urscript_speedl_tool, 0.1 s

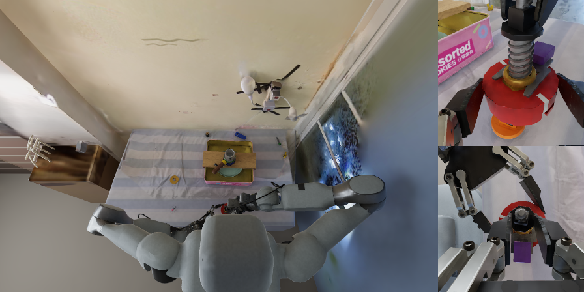R 31 1153 186, -51 86 3, 7 1 100, 25. L 26 1222 189, 78 35 51, 55 0 -84, 68. Camera 1293, -1 90 43, 100 1 0

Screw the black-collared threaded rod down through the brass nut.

speedl(in_tool([0.021, 0.009, -0.010, 0.74, -0.65, -1.49]), a=5) # right
rq_move(188) # right
speedl(in_tool([0.000, 0.000, 0.000, 0.00, 0.00, 0.00]), a=5) # left
rq_move(121) # left
